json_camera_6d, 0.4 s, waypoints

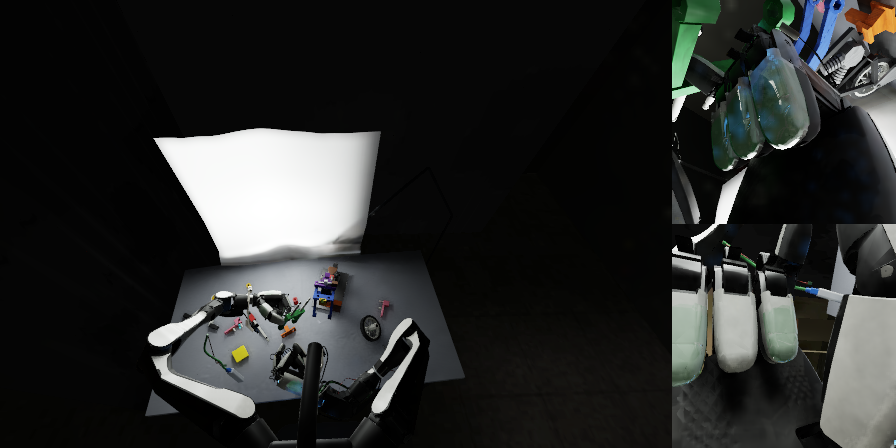R -155 404 892, -47 -14 87, 85 20 49, 25, tips 44 95 64, 48 49 73, 19 76 -1, 32 72 -13, 47 73 -29. L -179 338 964, 73 25 -63, 68 -13 73, 9, tips 16 -88 63, 20 -55 69, 9 -76 -4, 27 -74 -14, 44 -77 -30. Camera 1200, 1 -63 -78
{"right": {"position": [-0.155, 0.404, 0.892], "rotation": [0.241, -0.970, -0.022, 0.851, 0.200, 0.485], "gripper": 0.025, "thumb": [0.044, 0.095, 0.064], "index": [0.048, 0.049, 0.073], "middle": [0.019, 0.076, -0.001], "ring": [0.032, 0.072, -0.013], "little": [0.047, 0.073, -0.029]}, "left": {"position": [-0.179, 0.338, 0.964], "rotation": [-0.098, 0.958, 0.269, 0.675, -0.134, 0.725], "gripper": 0.009, "thumb": [0.016, -0.088, 0.063], "index": [0.020, -0.055, 0.069], "middle": [0.009, -0.076, -0.004], "ring": [0.027, -0.074, -0.014], "little": [0.044, -0.077, -0.030]}}

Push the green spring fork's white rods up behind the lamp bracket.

{"right": {"position": [-0.154, 0.405, 0.892], "rotation": [0.240, -0.970, -0.029, 0.851, 0.196, 0.488], "gripper": 0.030, "thumb": [0.044, 0.094, 0.064], "index": [0.048, 0.049, 0.072], "middle": [0.019, 0.076, -0.001], "ring": [0.032, 0.072, -0.013], "little": [0.047, 0.073, -0.029]}, "left": {"position": [-0.162, 0.371, 0.931], "rotation": [-0.215, 0.973, 0.083, 0.839, 0.141, 0.526], "gripper": 0.000, "thumb": [0.016, -0.088, 0.063], "index": [0.020, -0.055, 0.069], "middle": [0.009, -0.076, -0.004], "ring": [0.027, -0.074, -0.014], "little": [0.044, -0.077, -0.030]}}
